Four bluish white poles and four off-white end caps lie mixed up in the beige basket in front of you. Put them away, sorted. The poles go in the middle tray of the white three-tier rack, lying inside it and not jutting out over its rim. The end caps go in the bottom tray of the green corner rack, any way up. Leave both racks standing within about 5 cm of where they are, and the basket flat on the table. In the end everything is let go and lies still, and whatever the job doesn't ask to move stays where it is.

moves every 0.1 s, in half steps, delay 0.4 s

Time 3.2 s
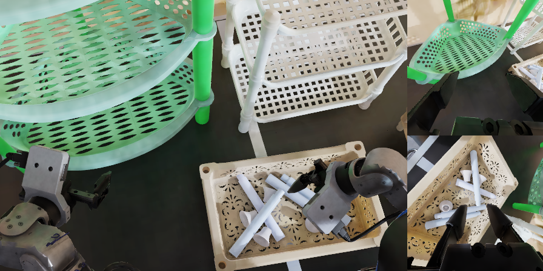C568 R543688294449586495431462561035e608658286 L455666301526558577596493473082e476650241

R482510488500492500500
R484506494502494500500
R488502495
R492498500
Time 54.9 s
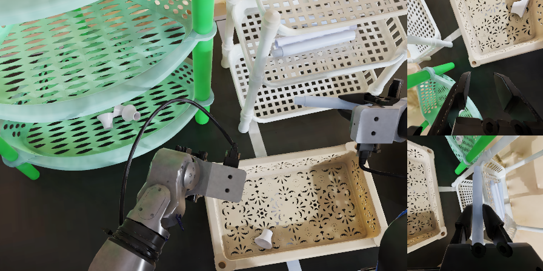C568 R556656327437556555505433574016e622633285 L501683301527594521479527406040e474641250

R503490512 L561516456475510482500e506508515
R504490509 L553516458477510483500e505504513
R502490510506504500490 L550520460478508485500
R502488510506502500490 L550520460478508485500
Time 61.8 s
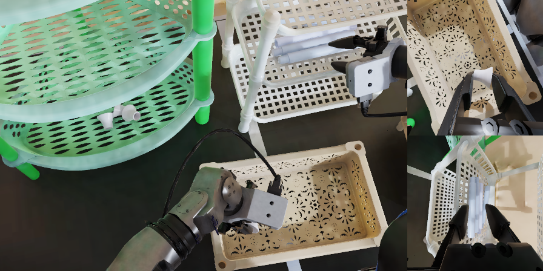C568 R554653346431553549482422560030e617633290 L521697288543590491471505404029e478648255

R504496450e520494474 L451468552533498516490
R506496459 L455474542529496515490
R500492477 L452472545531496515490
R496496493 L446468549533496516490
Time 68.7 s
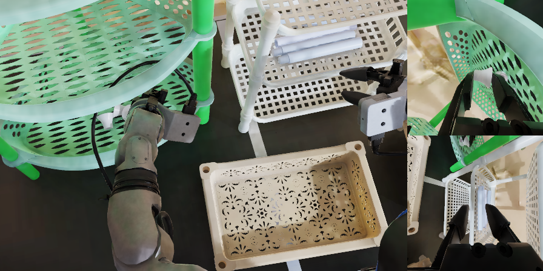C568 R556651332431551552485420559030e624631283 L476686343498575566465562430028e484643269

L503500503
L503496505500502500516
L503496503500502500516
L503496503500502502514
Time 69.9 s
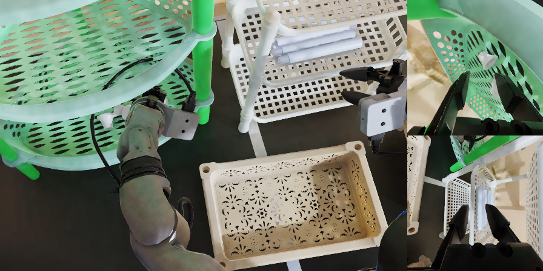C568 R556651332431551552485420559030e624631283 L476689344498576564466560428043e487643272

L521442460
L527434454503502495500
L528428449503502495500
L528428447503502495500
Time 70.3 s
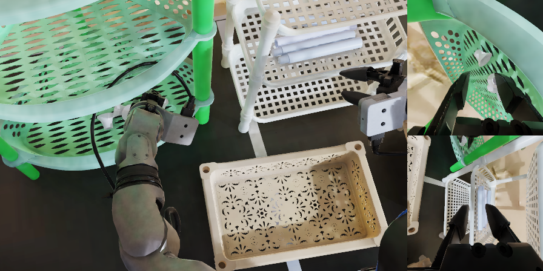C568 R556651332431551552485420559030e624631283 L475687339496578563465558426043e482642267

L527434452503502495500
L522442455503502495500
L518462475
L512480491
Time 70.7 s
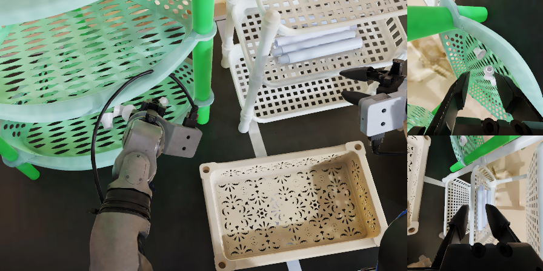C568 R556651332431551552485420559030e624631283 L477677330497578563465558426043e476638257

L508492500
L500494500
L500494502
L500496500e500508498
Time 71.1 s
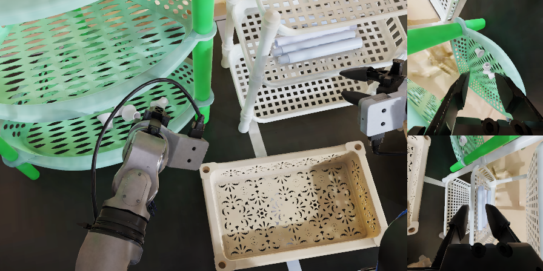C568 R556651332431551552485420559030e624631283 L480670324499577563465559427043e473634251

L498496500
L499494502
L499492502
L499494502
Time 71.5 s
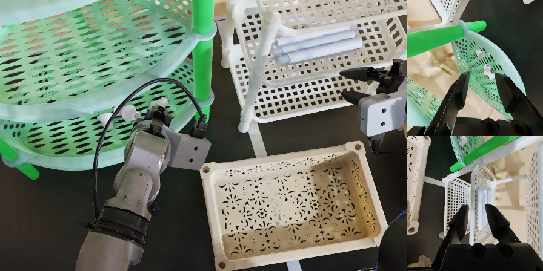C568 R556651332431551552485420559030e624631283 L480670324499578563465559427043e473634251

L499494502
L499496502
L499496502
L499496502
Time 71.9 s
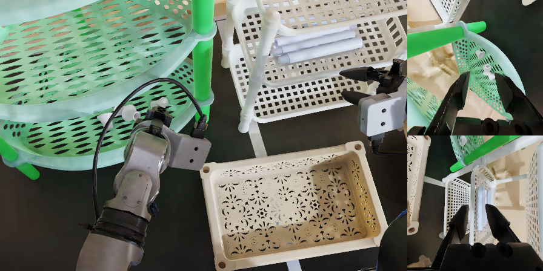C568 R556651332431551552485420559030e624631283 L480670324499578563465559427043e473635251

L499496502
L499496502
L499496502
L499496502
L498496500
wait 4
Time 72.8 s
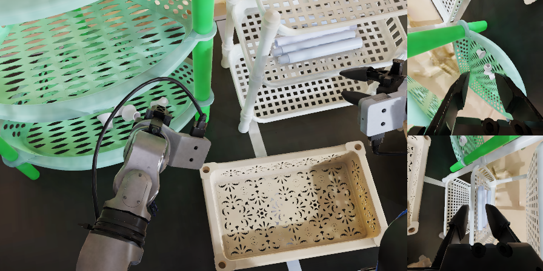C568 R556651332431551552485420559030e624631283 L480670324499577564466560427043e473635251

done
